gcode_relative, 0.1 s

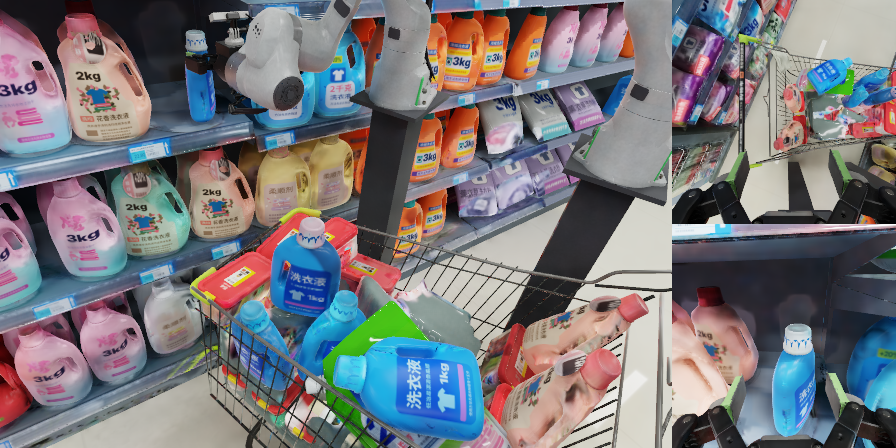R 339 -631 1128, -28 -96 -5, -96 28 2, 88. L 349 342 1405, 48 0 -88, 2 -100 2, 88. Camera 1058 193 1454, -68 -40 -61, -56 83 8

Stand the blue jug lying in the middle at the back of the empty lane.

T1 G91 G1 X-3.6 Y-1.2 Z-0.3 A-0.7 B0.2 C-0.4 S87.6
